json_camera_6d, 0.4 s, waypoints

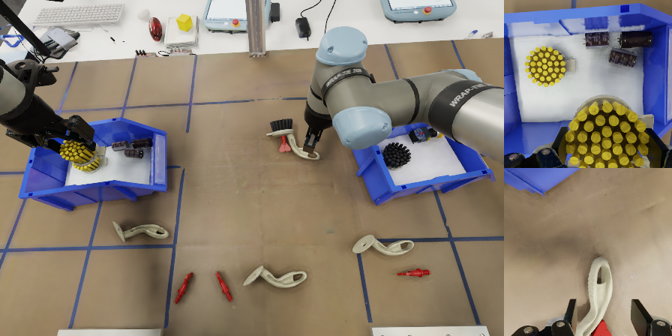R 165 -73 680, 6 41 91, -38 85 -36, 52. L -401 -45 567, 6 41 91, 99 -11 -2, 70. Camera 687, -6 -41 -91
{"right": {"position": [0.165, -0.073, 0.680], "rotation": [0.922, 0.327, -0.205, -0.382, 0.853, -0.356], "gripper": 0.052}, "left": {"position": [-0.401, -0.045, 0.567], "rotation": [-0.089, -0.906, 0.413, 0.994, -0.107, -0.020], "gripper": 0.070}}

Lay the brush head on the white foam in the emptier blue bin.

{"right": {"position": [0.165, -0.072, 0.681], "rotation": [0.923, 0.327, -0.204, -0.381, 0.853, -0.356], "gripper": 0.052}, "left": {"position": [-0.400, -0.012, 0.640], "rotation": [-0.101, -0.914, 0.393, 0.994, -0.113, -0.007], "gripper": 0.030}}
